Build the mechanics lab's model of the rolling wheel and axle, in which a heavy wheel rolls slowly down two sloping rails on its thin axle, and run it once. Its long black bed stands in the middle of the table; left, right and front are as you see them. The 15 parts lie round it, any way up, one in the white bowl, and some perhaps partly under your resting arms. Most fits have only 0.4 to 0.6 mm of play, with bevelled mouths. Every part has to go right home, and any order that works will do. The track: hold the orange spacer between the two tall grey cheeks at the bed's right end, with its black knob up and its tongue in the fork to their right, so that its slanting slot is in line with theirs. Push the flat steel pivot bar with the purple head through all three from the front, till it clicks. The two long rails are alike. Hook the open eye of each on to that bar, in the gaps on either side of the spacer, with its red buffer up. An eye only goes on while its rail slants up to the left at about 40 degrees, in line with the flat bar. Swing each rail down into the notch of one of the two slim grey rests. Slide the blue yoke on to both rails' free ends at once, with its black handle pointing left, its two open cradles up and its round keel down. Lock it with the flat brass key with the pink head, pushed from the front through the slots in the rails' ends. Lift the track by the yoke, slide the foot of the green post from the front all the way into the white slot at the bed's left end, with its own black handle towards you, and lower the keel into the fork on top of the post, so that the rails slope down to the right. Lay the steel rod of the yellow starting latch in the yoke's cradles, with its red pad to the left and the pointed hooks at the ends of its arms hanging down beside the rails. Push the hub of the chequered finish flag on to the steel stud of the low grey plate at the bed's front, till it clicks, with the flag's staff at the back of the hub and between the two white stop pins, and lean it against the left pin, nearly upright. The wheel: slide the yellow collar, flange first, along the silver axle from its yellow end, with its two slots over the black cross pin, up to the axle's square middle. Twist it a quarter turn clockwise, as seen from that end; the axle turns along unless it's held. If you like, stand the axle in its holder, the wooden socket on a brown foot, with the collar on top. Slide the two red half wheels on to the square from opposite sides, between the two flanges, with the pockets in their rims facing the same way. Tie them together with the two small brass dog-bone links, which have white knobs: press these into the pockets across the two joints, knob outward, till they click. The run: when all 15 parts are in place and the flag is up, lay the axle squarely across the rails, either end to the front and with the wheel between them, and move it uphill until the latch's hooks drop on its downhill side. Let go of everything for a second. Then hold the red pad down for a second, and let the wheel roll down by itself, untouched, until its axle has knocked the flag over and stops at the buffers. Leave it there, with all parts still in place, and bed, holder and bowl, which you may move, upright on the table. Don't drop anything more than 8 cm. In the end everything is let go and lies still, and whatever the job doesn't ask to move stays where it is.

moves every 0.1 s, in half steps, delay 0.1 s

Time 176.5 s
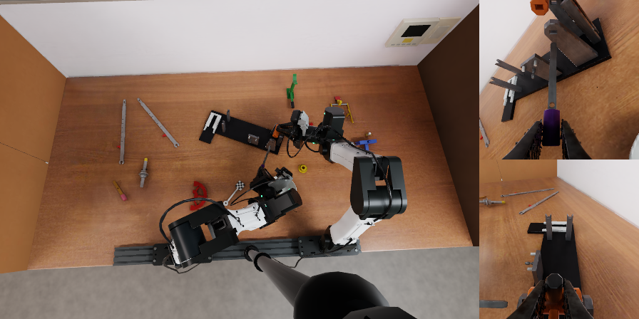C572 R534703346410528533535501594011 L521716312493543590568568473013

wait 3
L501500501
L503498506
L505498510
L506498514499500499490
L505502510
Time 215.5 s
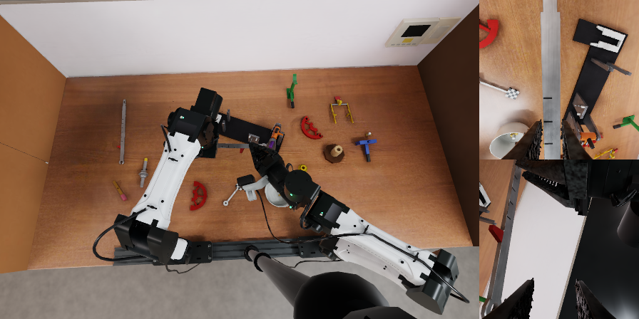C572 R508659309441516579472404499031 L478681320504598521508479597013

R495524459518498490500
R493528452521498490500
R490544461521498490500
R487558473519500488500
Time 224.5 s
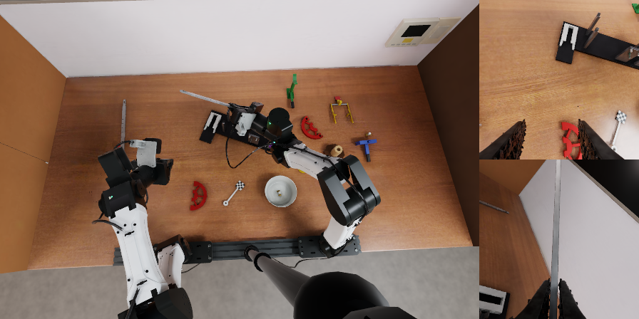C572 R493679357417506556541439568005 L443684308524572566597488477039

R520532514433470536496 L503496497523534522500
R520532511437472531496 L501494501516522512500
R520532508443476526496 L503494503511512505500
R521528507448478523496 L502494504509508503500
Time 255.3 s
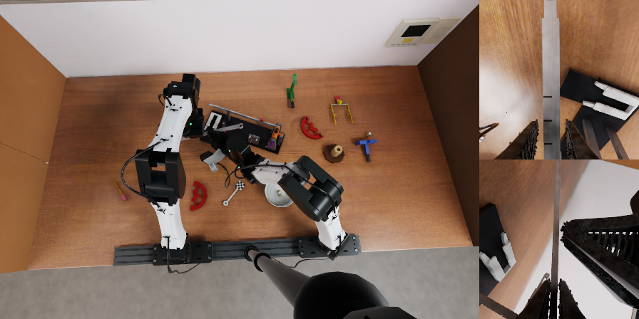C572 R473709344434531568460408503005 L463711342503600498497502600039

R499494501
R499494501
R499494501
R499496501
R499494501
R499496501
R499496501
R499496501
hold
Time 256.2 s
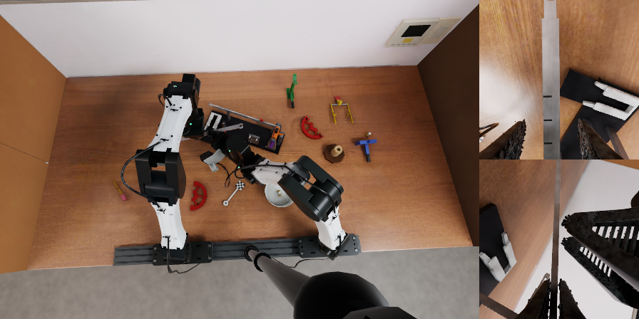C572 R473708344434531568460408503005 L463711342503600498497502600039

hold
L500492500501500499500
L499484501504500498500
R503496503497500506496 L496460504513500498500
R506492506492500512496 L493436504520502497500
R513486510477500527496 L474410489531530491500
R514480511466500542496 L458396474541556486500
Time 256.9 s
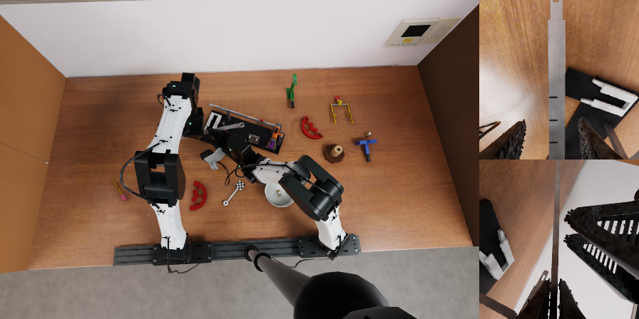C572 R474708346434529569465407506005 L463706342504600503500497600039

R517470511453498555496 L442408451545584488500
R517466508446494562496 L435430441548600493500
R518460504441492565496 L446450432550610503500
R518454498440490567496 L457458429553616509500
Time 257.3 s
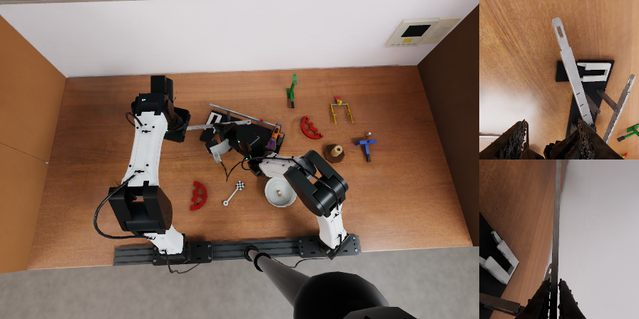C572 R479705352428525565492404528005 L452691335515596525537471588039

R518450492441488562496 L468464426557616518500
R517444488444488559496 L474468429563614527500
R519446485446486554496 L483474428566610535500
R518450484449486551496 L485480428568606542500
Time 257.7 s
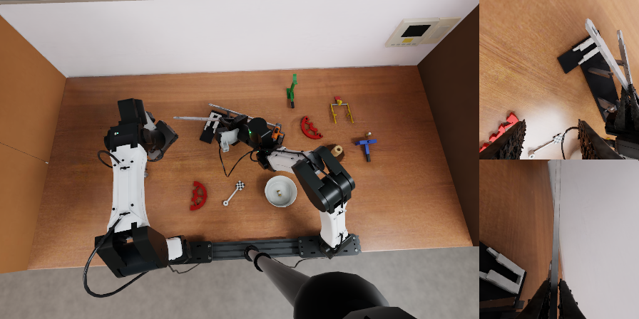C572 R484701355421521558518417553005 L446685323523587543578457546039

R519454483450486547496 L491488431566600549500
R519458480450486544496 L495494435567598555500
R522458477450484541496 L500500442564588558500
R523458475452484539496 L503504448561582558500
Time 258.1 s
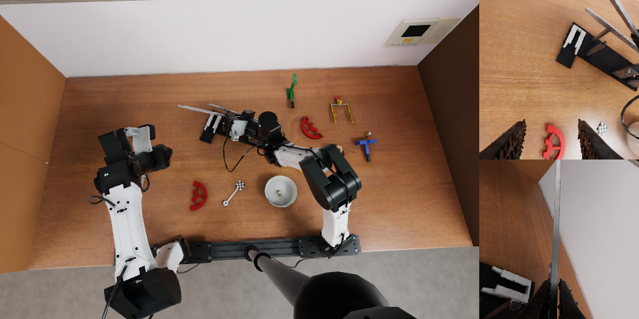C572 R489695356416515552534440572005 L443683312525575562597477489039

R526460475450484538496 L507508460547564547500
R525464474450484535496 L509508473535548536500
R525468471453482532496 L510508487520532522500
R525470471454482531496 L508510491512518511500
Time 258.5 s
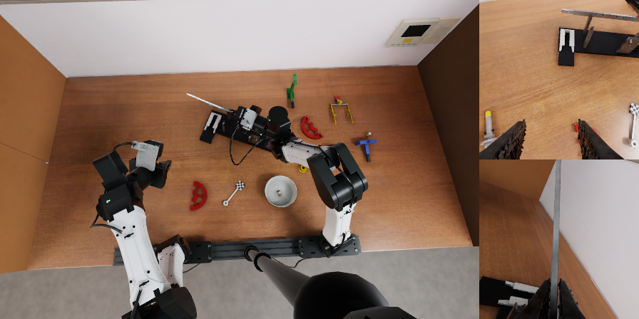C572 R493691357412510546539464584005 L443682308526569568594498466039

R523474470458484527496 L506510494507510504500
R522476468458484524496 L503510494504506501500
R520480467462484519496 L503508494504504501500
R520482467467486518496 L501508496
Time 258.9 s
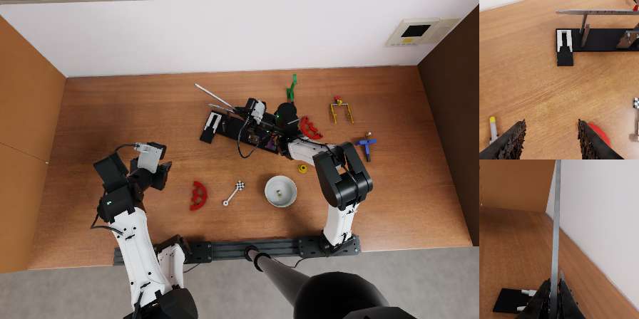C572 R497688356409507540539484591005 L444683308527568568593500463039

R523488467469486515496 L501508496
R523492467471488514496 L501504499
R525504465478490509496
R525512465483490506496
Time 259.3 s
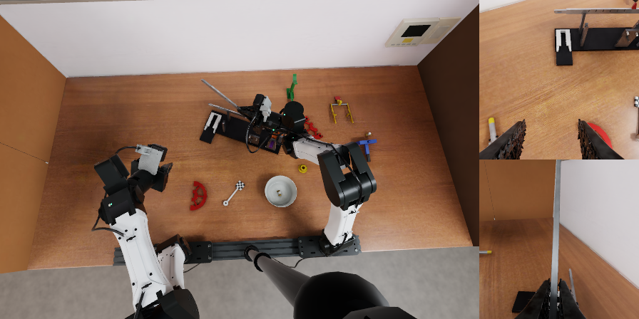C572 R501687355407505537537496593005 L444684307528567568593500462039

R520516467490492502496
R518516470493494502496
R512514470494494500496
R508512474494494500496
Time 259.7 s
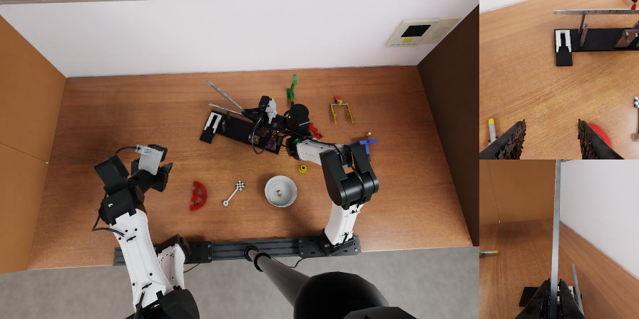C572 R504689354407504536536499593005 L444684307528567569593500462039

R505510477496494499496
R504508479496496499496
R504510479496496499496
R502510477496496499496
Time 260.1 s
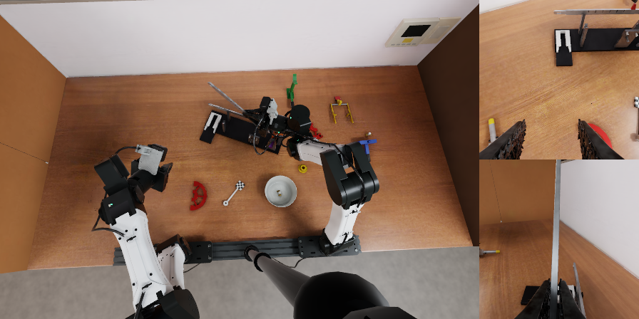C572 R504689353407504535535499593005 L444684307528567569593500462039

R502510480496496499496
R501502484
R501494490
R501494493
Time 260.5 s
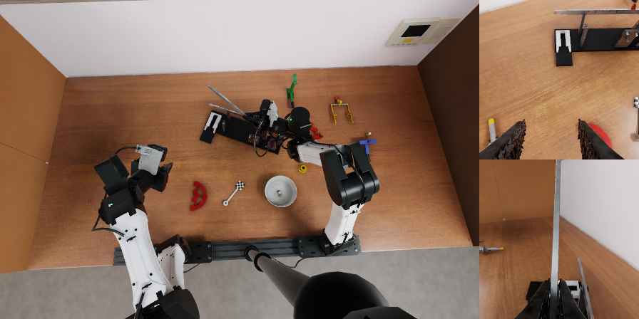C572 R504691351406505534534501594005 L444684307528567569593500462039

R500496497
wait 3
R501502499
R504504498
R508506497
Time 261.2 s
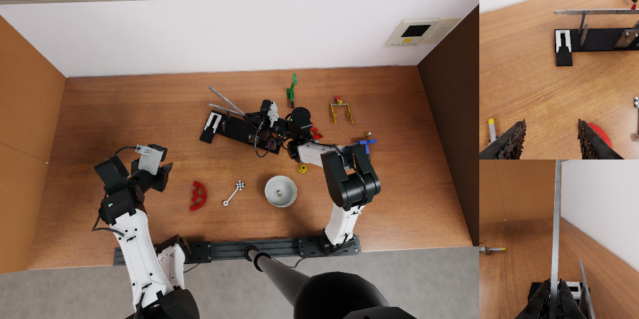C572 R504690351406505534534501594005 L444684307528567569593500462039

R511506497501502501496
R511504497
R508504497
R506504497501502501496
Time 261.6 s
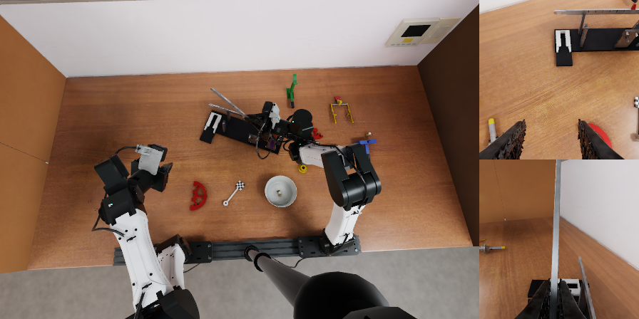C572 R506691350406505535535500594005 L444684307528567569593500462039

R504504498
hold
hold
R503502503
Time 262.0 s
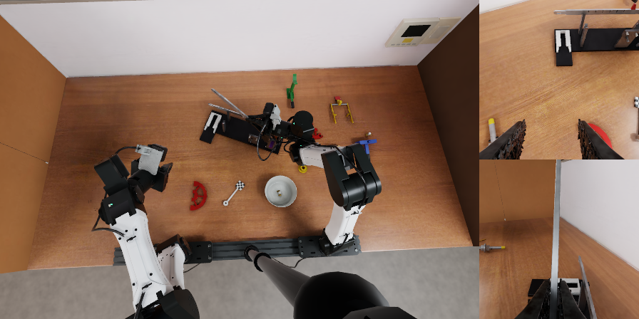C572 R506691349406504535535499594005 L444684307528567569593500462039

R501502501
R500504503
R500504503
R500504503
R500504503
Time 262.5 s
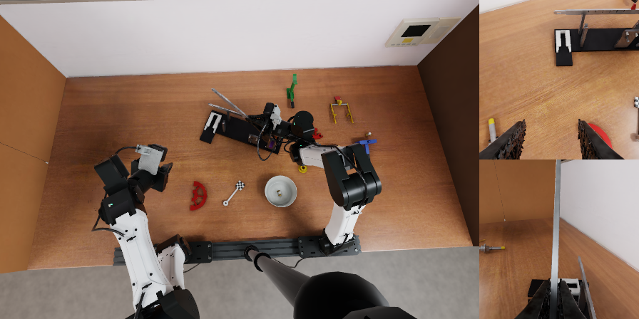C572 R507691349406504535535499594005 L444684307528567569593500462039

R500504503
R500504503
R500504503
R500504503
R500504503
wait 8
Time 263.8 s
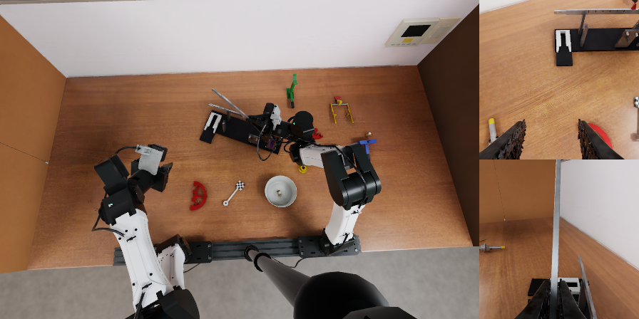C572 R507692350406504535535500594005 L444684307528567569593500462039

hold
R500498500
R501500499
R503502500
R504504498
R506508497
R507510496
R507512493497498497496
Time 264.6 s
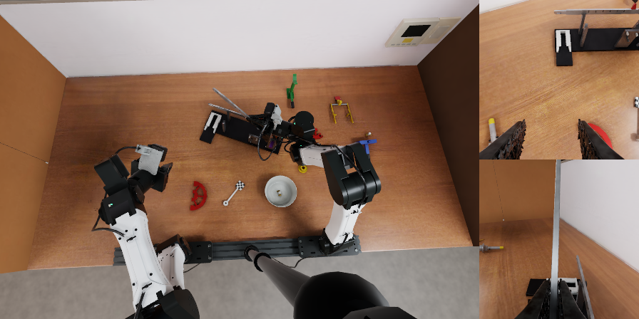C572 R507691350407503536536499593005 L444684307528567569593500462039

R505516491
R507516490
R510520490
R510520490
R510522490
R510522490
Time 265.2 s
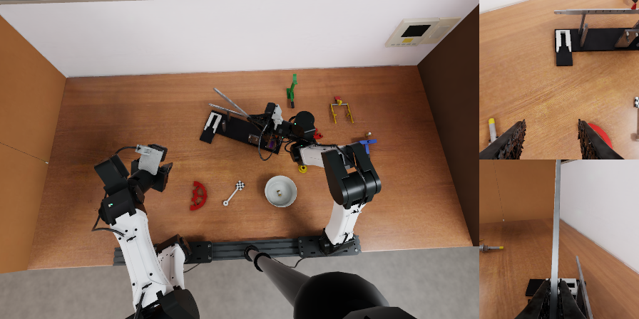C572 R508691350406503535535498594005 L444684307528567569593500462039

R511522491494500497496
R511522491494500497496
R510522493494500497496
R510522493494500497496
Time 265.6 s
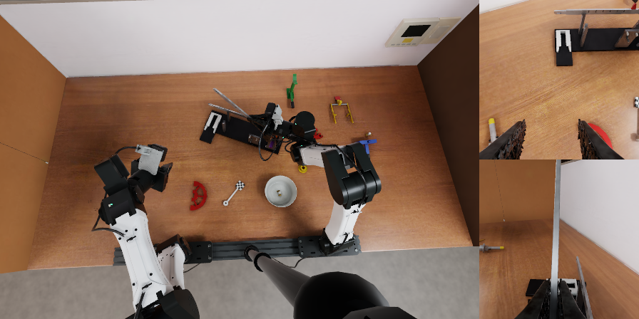C572 R508691350406502535535498594005 L444684307528567569593500462039

R510522493494500497496
R508522494494500497496
R508522494493500496496
R508522494493500496496
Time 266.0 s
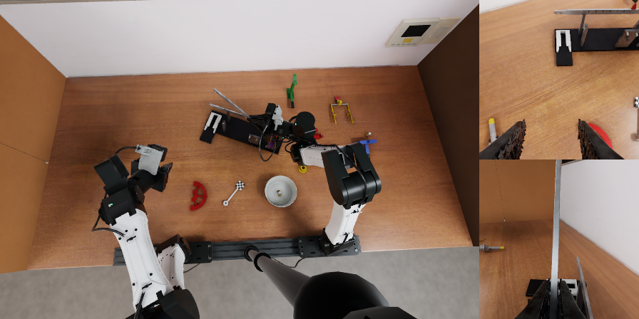C572 R507691349406503534534497594005 L444684307528567569593500462039

R504520493493500496496
R500516494493500496496
R496510496493500496496
R490504499493500496496
R487498502491500497496
R484492502493500499496
R480486501
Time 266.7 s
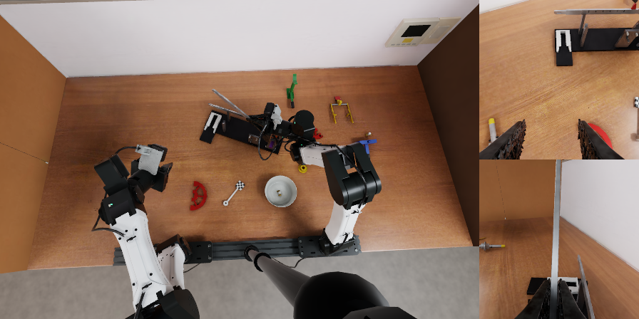C572 R507692350406505534534499594005 L444684307528567569593500462039

R477482501
R479480502
R479478502
R479476502
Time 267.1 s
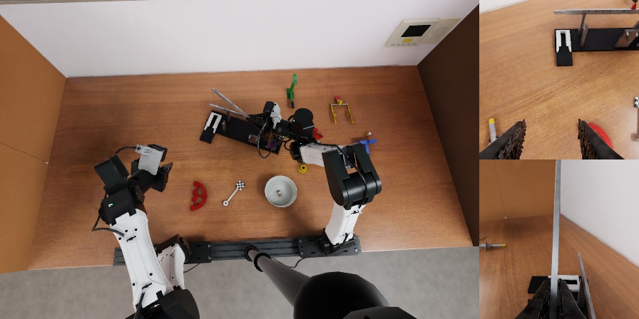C572 R507692351406507534534501594005 L444684307528567569593500462039

R480476501
R480476498
R480476498
R482476499
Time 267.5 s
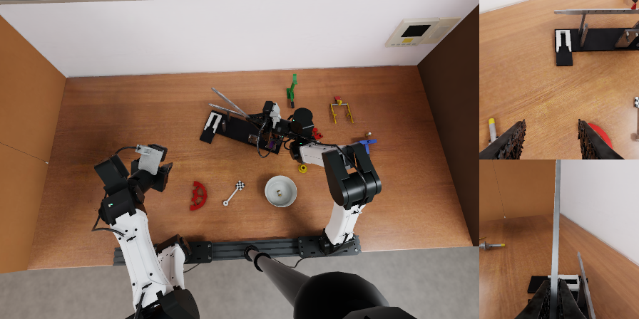C572 R506693351406508534534503594005 L444684307528567569593500462039

R486472500
R493472504506500503496
R496474504506500503496
R499478501
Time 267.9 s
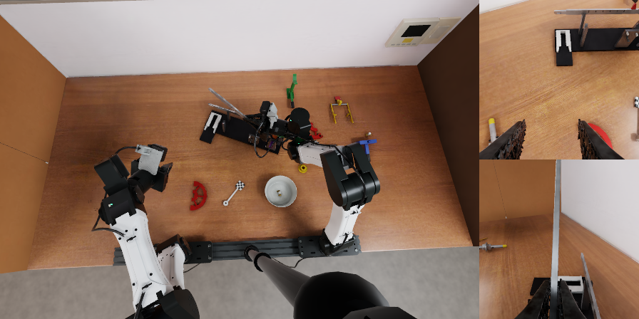C572 R504691351406507534534502594005 L444684307528567569593500462039

R500484500
R500492500
hold
hold
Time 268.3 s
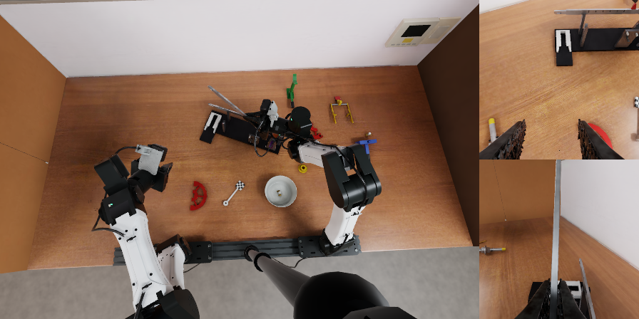C572 R504690351406506534534501594005 L444684307528567569593500462039

hold
R503504500
R508506500
R511510500
R514514497
R513516495
R514522494
R515524493
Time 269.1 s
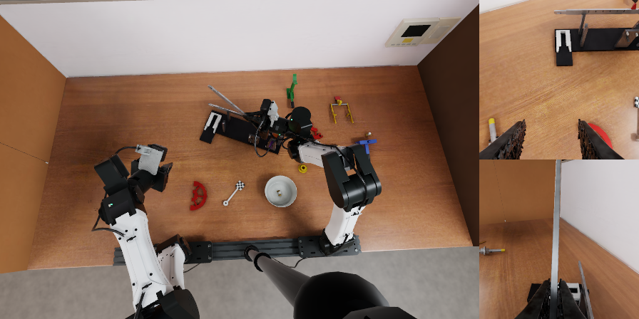C572 R504689351406505534534500594005 L444684307528567569593500462039

R515528493
R514528491494500497496
R512530490493498499496
R511530488493498499496
